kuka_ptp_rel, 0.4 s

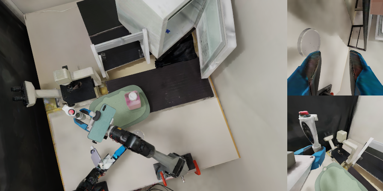R joints 44 95 -122 0 48 134, 389 106 442, 68 66 -33, 71 -71 4, 33. L joints -47 61 -16 14 -18 37, 204 -39 125, 50 -76 -41, 23 -35 91, 48. Camera 172 -140 1534, 20 -6 -98, -30 -96 0

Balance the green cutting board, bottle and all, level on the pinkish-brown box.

R: PTP_REL {A1 0.10, A2 -0.12, A3 0.08, A4 -0.13, A5 0.02, A6 0.12}
R: GRIP(22.7)
L: PTP_REL {A1 -1.34, A2 1.07, A3 -0.55, A4 -3.45, A5 1.06, A6 2.77}
L: GRIP(48.7)
